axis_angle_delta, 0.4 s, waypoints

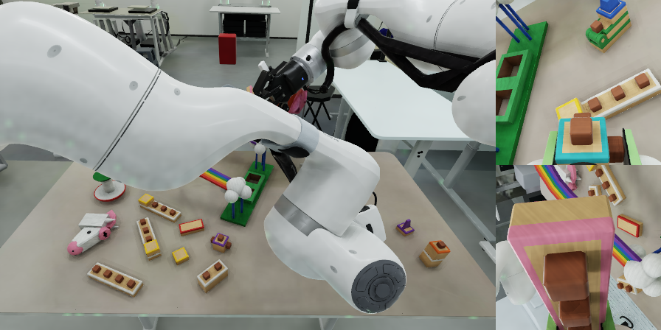R 555 -27 270, -47 71 -52, 17 -51 -84, 32. L 365 -159 105, 84 0 -54, -21 -92 -32, 43. Camera -69 1 584, 79 -2 -61, -1 -100 2

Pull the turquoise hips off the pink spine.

right position: 0.0 0.0 0.1; rotation: 0.40 0.91 0.12 0.1; gripper: 0.0
left position: 0.5 -4.7 -6.5; rotation: -0.85 -0.48 -0.21 24.9; gripper: 0.3
